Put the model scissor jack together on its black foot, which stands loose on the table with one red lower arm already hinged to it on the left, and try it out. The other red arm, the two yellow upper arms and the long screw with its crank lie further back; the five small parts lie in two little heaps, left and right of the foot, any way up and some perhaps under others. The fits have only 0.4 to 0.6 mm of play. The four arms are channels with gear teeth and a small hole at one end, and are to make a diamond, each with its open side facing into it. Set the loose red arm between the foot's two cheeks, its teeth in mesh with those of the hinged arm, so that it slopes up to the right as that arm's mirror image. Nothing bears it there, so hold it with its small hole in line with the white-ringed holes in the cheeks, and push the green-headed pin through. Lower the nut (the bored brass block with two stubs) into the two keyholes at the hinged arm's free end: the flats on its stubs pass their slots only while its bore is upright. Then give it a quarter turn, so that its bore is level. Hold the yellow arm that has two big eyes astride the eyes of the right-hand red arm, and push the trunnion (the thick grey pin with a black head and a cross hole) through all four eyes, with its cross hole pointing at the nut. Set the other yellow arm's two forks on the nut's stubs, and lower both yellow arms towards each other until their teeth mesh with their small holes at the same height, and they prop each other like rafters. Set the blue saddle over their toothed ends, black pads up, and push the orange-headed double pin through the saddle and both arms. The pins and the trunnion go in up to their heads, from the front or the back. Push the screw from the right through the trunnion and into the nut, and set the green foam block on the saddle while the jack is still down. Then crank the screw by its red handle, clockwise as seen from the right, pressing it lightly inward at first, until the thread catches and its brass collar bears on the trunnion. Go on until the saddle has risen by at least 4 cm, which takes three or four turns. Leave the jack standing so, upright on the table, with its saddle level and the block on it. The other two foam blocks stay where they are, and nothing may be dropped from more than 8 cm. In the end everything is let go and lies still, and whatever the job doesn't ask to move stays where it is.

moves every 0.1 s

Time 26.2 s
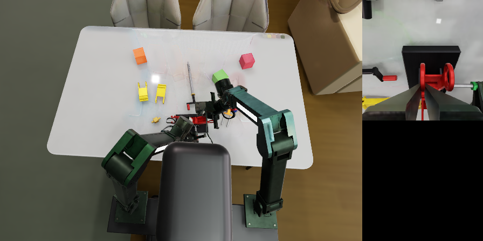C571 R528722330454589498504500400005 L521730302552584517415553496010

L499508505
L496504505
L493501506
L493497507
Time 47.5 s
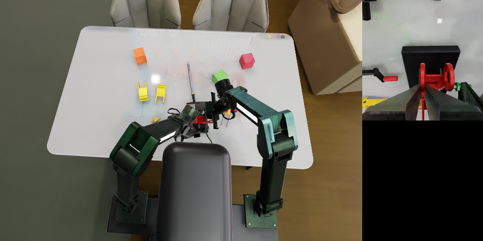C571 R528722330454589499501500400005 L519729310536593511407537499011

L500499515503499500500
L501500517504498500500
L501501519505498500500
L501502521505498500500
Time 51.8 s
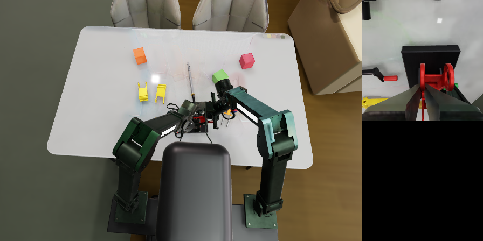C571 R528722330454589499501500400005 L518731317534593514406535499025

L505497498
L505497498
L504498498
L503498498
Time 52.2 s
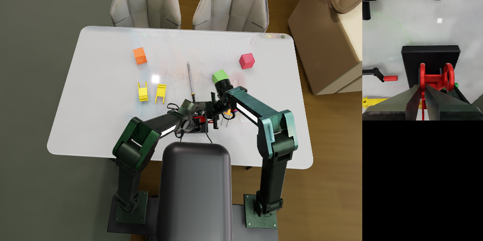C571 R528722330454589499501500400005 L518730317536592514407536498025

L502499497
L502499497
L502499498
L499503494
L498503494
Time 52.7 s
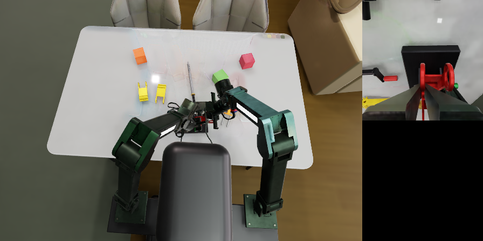C571 R528722330454589499501500400005 L519729318538591515408538499025

L498503495
R500500500500499500518 L498503495
R500500500500499500518 L498503496
R500500500500500500513 L499502497
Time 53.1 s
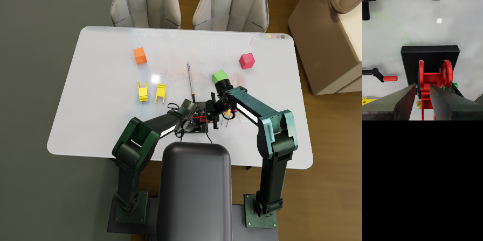C571 R528722330454589499501499400021 L519729317537592514407537499025

L499501498
hold
hold
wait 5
R507488500 L495487499
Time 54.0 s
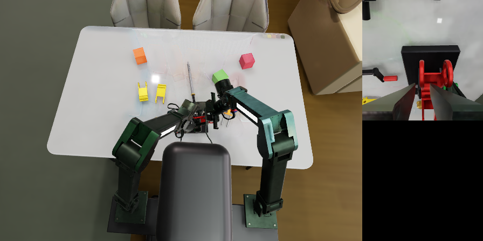C571 R528722330454589499501499400021 L519730317537592513407537499025

R514476499 L489474497
R525471496503503498500 L483465499497497502511
R531475493505505496500 L480466501494495503511
R530484491505506495500 L481472500493495503506
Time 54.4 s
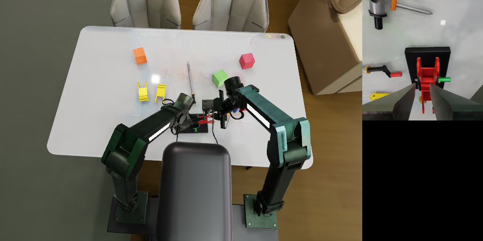C571 R537713329456590504497503400021 L513717317534593512406535495036

R532489490506507494500 L476476503492493504511
R535491489508509493500 L472478505490492505511
R538490489509510492500 L467478508489491505506
R538490491510511492500 L464486508489491506512
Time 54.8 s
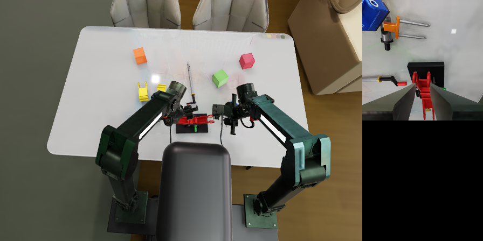C571 R549709324465592517488513402021 L503708321528596505406529483049

R538490490509511492500 L462494507489492506511
R538490490509511492500 L461499507489493506507
R538490490509511492500 L461504508489493506512
R538490490510511492500 L462510508490493505511
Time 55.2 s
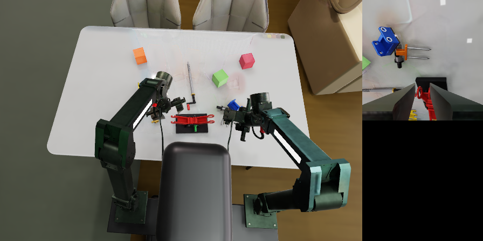C571 R563706319477592531478526406021 L489708325522597496407520470065

R538490489510511493500 L463513508490492505506
R525493494506507495500 L477508504493495504500
R511496499503503498500 L480514504493496504500
R502499501 L479521504492495504500
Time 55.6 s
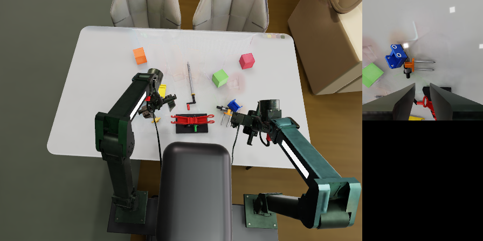C571 R570704317484591538473533410021 L480713328518598489408512462068

R501499501 L475526505491494504500
L480517503494495503500
L488515502495496502500
L491515502496497502500
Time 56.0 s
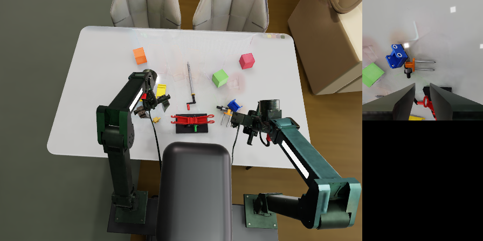C571 R570703317484591538473533410021 L473720330515597483410506457068

L491517500495497502500
L491514501496496502500
L493511501497496502500
L495510500497497502500
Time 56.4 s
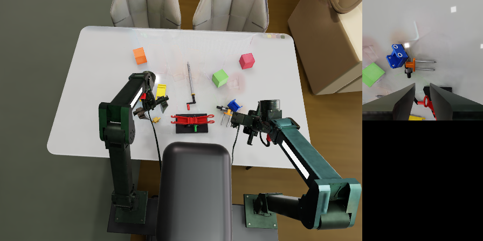C571 R570703317484591539472534410021 L471724331514597480411503455068

L495509500497498501500
L494508500497497501500
L494508500497497501500
L495508499497497502500
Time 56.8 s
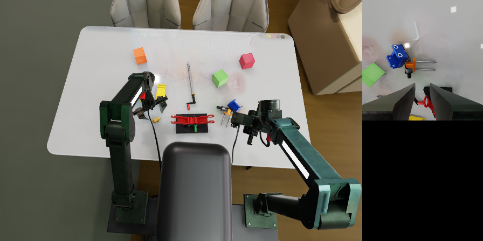C571 R570703317484591539472534410021 L469727331513597479412502453068

L497506498498498501500
L498503498
L498501498
L499501498
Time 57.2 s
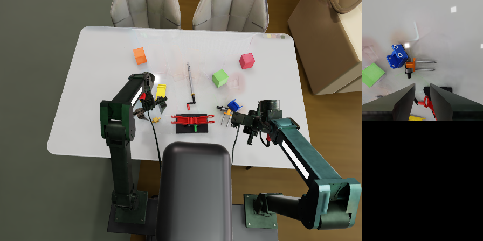C571 R570703317484591539472534410021 L469728331513597478412501453068

hold
hold
hold
L500509499
L500515498
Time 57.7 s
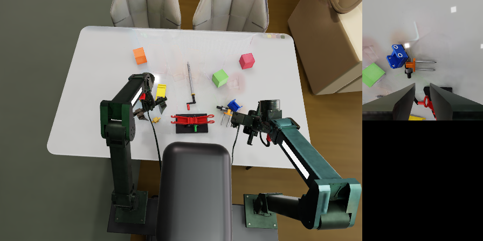C571 R570703317484591539472534410021 L469730331513597478412500452068

L500518498
L500515499
L500511500
L501509500
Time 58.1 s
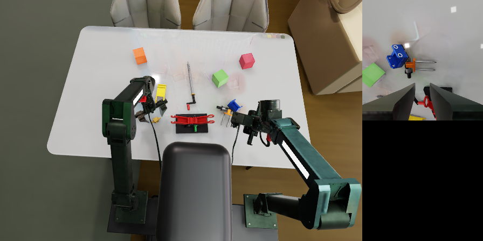C571 R570703317484591539472534410021 L469734330513597477412500452068

L501509500
L501509499
L501510499
L501509499
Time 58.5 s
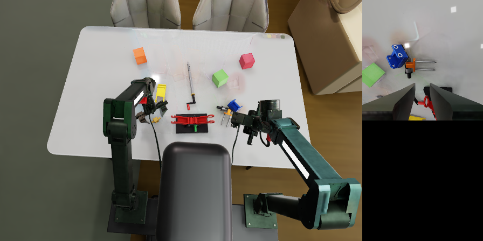C571 R570703317484591539472534410021 L469737330513597478413500452068

L501507500
L501504500
hold
hold
hold
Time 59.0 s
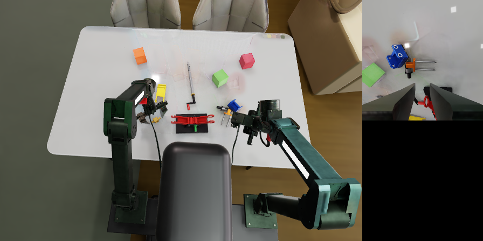C571 R570703317484591539472534410021 L469738330513597478413500452068

L500501500499500500460
L500501500499500500460
L500500499499500500460
L500500498500500501460
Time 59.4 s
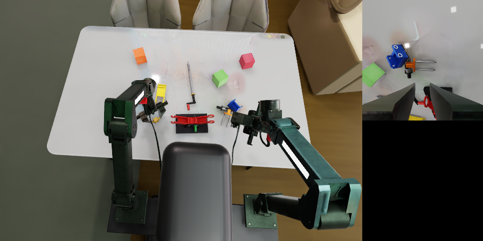C571 R570703317484591539472534410021 L469739330513597477413500451050

L500500498500500501460
L500500499500500500460
hold
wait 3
L501483499501502499490
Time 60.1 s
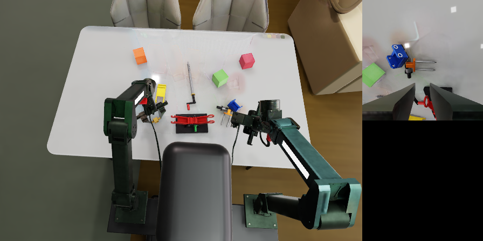C571 R570703317484591539472534410021 L469738330513597477413500451050

L501465499503504498490
L505458501513513493490
L509463503522521488490
L514472504527526484490
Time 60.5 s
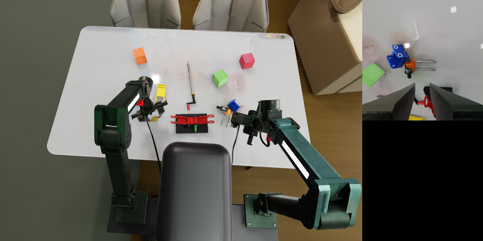C571 R570703317484591539472534410021 L470727328516598486408510463050

L516476508530528483490
L517478509531528483490
L518479509531528483490
L520480509532529483490
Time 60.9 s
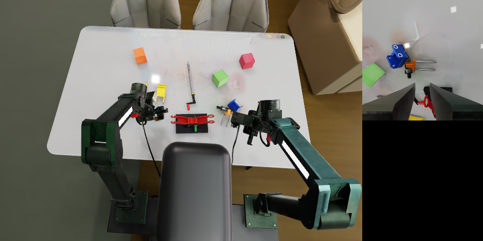C571 R570703317484591539472534410021 L476720326538592511407537507050

L521481509532529483490
L522483508532529483490
L522483508533529482490
L522484506533529482490
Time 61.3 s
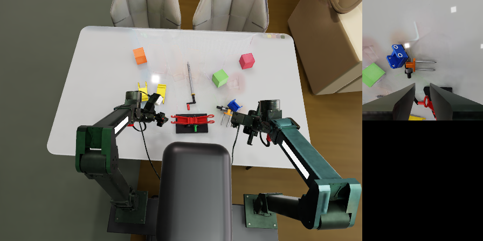C571 R570703317484591539472534410021 L482718326561576523425545549050

L522484506534529482490
L521486505534530482490
L520488503533530482490
L518490501533529481490
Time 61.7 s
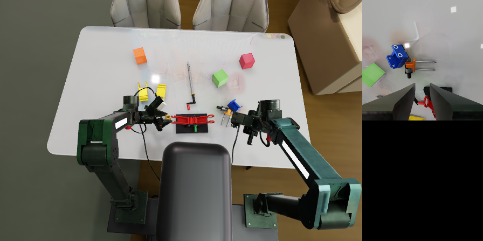C571 R570703317484591539472534410021 L489717326582553521457534584050

L517490500533529481490
L514491499533529481490
L514493498533529481490
L515492499525520486490
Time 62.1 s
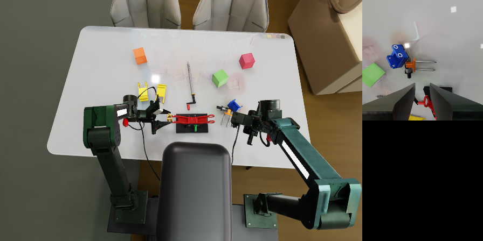C571 R570703317484591539472534410021 L490717326595532507489510599050

L514491498515511492490
L512492497507505495490
L510494497503503496490
L508494498501502496490
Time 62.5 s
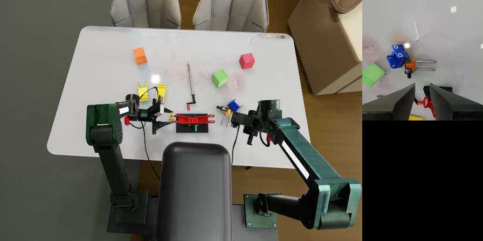C571 R570703317484591539472534410021 L492716326596529505495500600050

L506494498500502496490
L505495498499501496490
L501496498499500497490
L500498498
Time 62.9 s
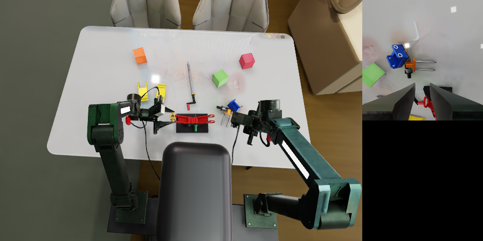C571 R570703317484591539472534410021 L493715326596526503497498600050

L499499498
L499499498
L500499498
hold
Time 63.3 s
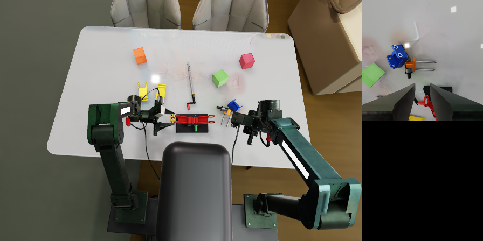C571 R570703317484591539472534410021 L494715324597525502497503600050

L499500506503500501490
L499500505503500501490
L499500503
L499501501
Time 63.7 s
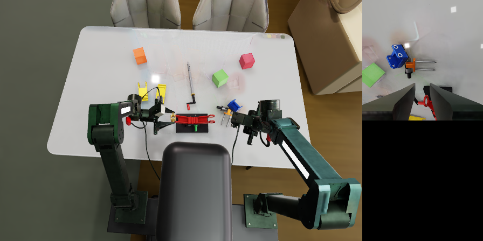C571 R570703317484591539472534410021 L494714325597525502498501600050

hold
L500503502
L502506504500501501490
L502507503498499502490
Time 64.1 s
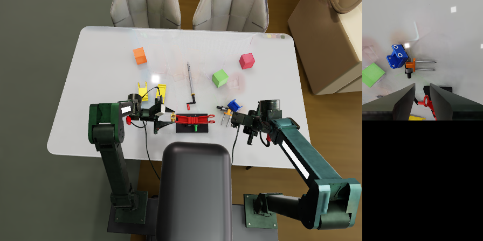C571 R570703317484591539472534410021 L494715326597525502497500600050

L501507500495496503490
L501507500499497504490
L501508501503499504490
L501509501504503503490
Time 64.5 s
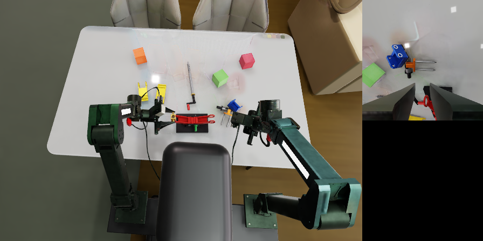C571 R570703317484591539472534410021 L494716326597525505495501600050

L500510501505506503490
L499510500501507502490
L498507500497507500490
L498503499497503498490
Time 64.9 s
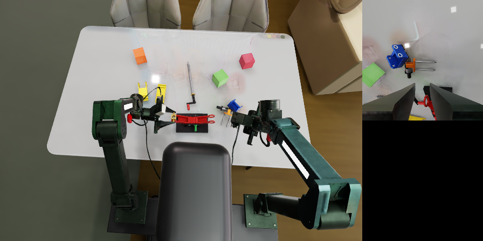C571 R570703317484591539472534410021 L495718327597523498502501600050

L498504497498499499490
L500504497502495500490
L501505498505493502490
L501505499501494503490
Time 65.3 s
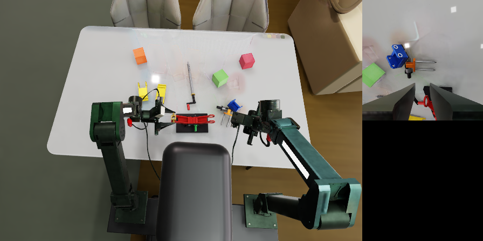C571 R570703317484591539472534410021 L495718326598521503497497600050

L500506502498496504490
L499506502494500506490
L498507502491503507490
L498507501496506507490
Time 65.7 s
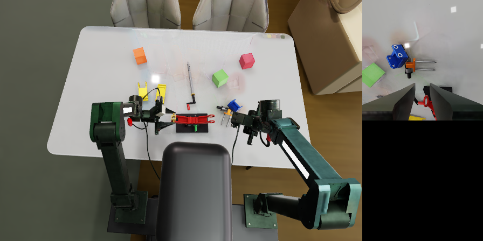C571 R570703317484591539472534410021 L495718326597523502497504600050

L498507499504507506490
L499507498506506505490
L500507497508504504490
L501508498503500502490
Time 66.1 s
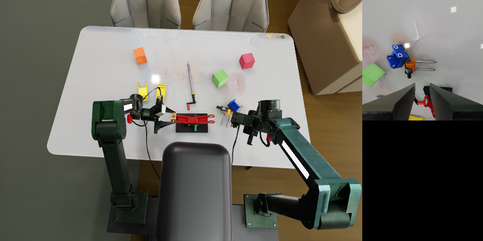C571 R570703317484591539472534410021 L494718326597524499501499600050

L501510499498496501490
L500510499497497502490
L499506499
L499504499
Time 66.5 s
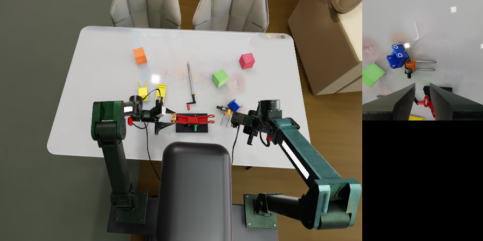C571 R570703317484591539472534410021 L494720327597524502498499600050

L500504498
L500504498
L500504498
L500504498
L500503499
L500503499
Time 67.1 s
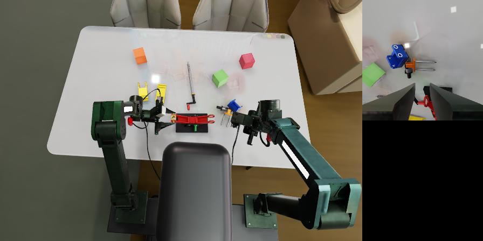C571 R570703317484591539472534410021 L494720327597524502498500600050

L500503499
L499503499
L499502499
L500502499
L500502499
L500502499
L500502499
L500502499
L500502499
hold
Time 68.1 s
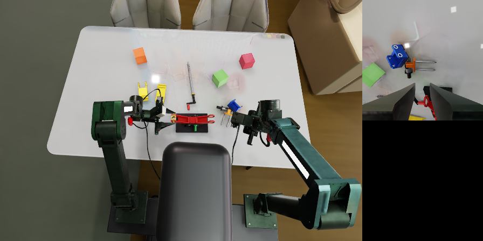C571 R570703317484591539472534410021 L494720327597525502498500600050

L499502500500501509490
L499502500500502517490
L497503501499501523490
L497503501499500523490
